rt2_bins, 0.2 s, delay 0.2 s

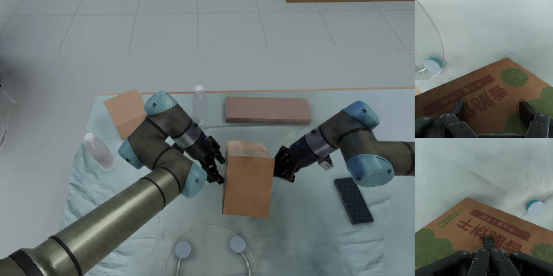R 543 -190 169, -11 57 -82, -97 13 22, 0. L 562 -48 158, -24 -56 -79, 97 -12 -21, 74. Camera 221 10 887, 54 -1 -84, -3 -100 0

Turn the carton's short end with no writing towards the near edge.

0 118 133 128 118 98 102 255 133 127 127 118 99 102 39
